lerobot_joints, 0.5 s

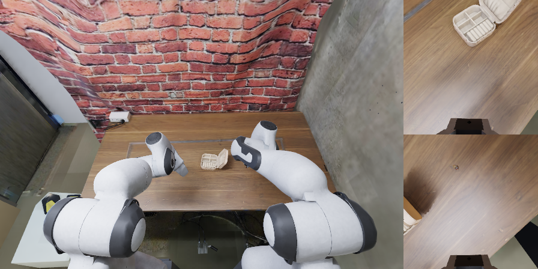R joints -3 -8 4 -143 14 131 84, 442 -220 233, -6 17 -98, -75 -66 -7, 0. L joints -18 -5 7 -146 -19 148 97, 459 140 211, 10 -20 -97, -75 -66 6, 0. Camera -73 -9 1140, 62 1 -79, -2 -100 -3
{"right_j1.pos": -3.0, "right_j2.pos": -7.9, "right_j3.pos": 4.0, "right_j4.pos": -142.9, "right_j5.pos": 14.1, "right_j6.pos": 130.7, "right_j7.pos": 84.4, "right_grip.pos": 0, "left_j1.pos": -18.2, "left_j2.pos": -4.8, "left_j3.pos": 6.5, "left_j4.pos": -146.4, "left_j5.pos": -18.8, "left_j6.pos": 148.1, "left_j7.pos": 97.0, "left_grip.pos": 0}

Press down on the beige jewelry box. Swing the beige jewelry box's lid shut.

{"right_j1.pos": -3.0, "right_j2.pos": 3.6, "right_j3.pos": 4.4, "right_j4.pos": -135.5, "right_j5.pos": 20.0, "right_j6.pos": 134.4, "right_j7.pos": 97.9, "right_grip.pos": 0, "left_j1.pos": -19.6, "left_j2.pos": 10.9, "left_j3.pos": 4.7, "left_j4.pos": -134.5, "left_j5.pos": -30.8, "left_j6.pos": 149.4, "left_j7.pos": 121.8, "left_grip.pos": 0}
